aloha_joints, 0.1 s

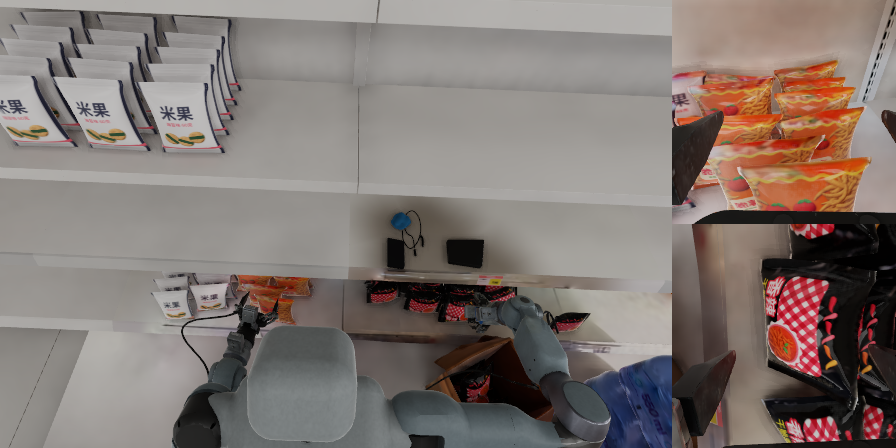R joints -22 5 -39 82 2 13 -40, 429 -538 267, 35 15 -93, 93 5 36, 92. L joints 102 -73 -32 -129 -13 13 2, 413 199 385, 95 -17 -27, -18 -98 1, 101. Camera -82 -36 1602, 55 0 -84, 4 -100 2
[1.787, -1.279, -0.553, -2.247, -0.233, 0.220, 0.027, 1.00, -0.391, 0.081, -0.689, 1.431, 0.043, 0.219, -0.698, 0.91]

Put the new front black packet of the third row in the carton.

[1.787, -1.279, -0.553, -2.247, -0.233, 0.220, 0.027, 1.00, -0.387, 0.106, -0.686, 1.389, 0.046, 0.234, -0.713, 0.92]
